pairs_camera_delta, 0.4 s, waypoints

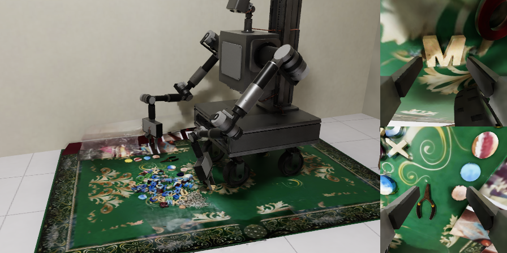R -230 118 2102, 0 94 34, -64 -27 72, 54. L 116 313 1825, 36 88 31, 28 -42 86, 52. Camera 945, 0 -94 -34

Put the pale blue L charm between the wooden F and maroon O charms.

R: position x=+2 y=+2 z=+3 rotation rx=+0.0 ry=+0.2 rz=+0.4 grip=-1 | L: position x=+1 y=-9 z=-1 rotation rx=+0.1 ry=+0.1 rz=+0.0 grip=+1
